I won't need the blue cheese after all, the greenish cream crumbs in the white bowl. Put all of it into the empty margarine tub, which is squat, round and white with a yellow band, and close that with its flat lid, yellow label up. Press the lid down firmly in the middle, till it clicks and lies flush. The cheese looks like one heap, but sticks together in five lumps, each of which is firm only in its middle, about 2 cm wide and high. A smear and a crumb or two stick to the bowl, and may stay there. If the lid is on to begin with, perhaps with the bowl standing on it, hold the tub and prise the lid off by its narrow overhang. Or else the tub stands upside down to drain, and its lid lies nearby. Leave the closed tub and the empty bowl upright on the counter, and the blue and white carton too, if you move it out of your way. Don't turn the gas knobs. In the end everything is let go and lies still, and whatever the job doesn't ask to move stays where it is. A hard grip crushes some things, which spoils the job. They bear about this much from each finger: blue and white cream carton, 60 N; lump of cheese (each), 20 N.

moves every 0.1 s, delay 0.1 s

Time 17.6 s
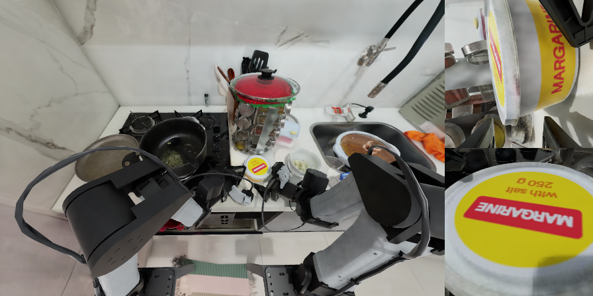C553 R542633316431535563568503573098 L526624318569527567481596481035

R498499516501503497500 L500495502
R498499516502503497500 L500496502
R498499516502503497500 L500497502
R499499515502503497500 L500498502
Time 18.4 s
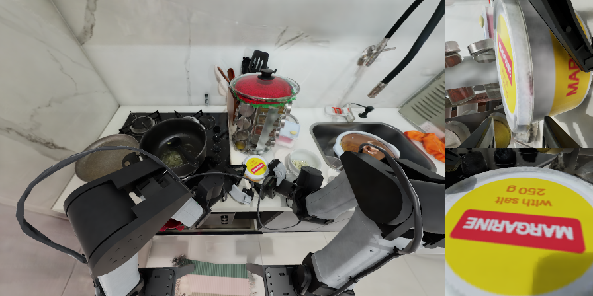C553 R540633318431535563568503573098 L526622318569525568483597482035

R503499511501503497500
R503499510501503498500
R503500507
R502501503
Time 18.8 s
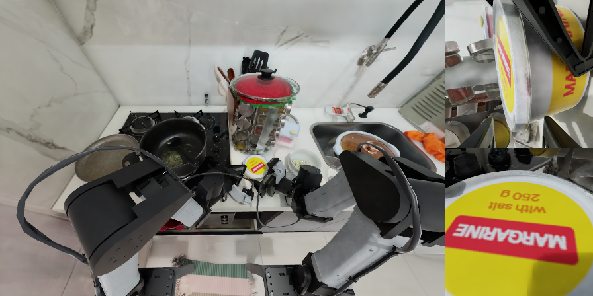C553 R540633320433535565570501572098 L526622318569525568482597482035

R501501502
hold
hold
hold
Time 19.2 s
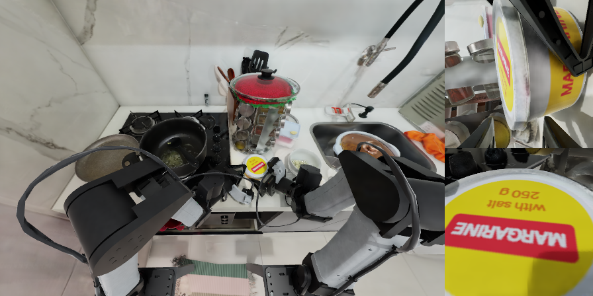C553 R541633321434536565570501571098 L526622318569525568482597482035

hold
hold
R500498500501500500488 L500501499500501500500
R500498500501500500488 L500502498500502500500
R500498500501500500493 L503502496500504500500
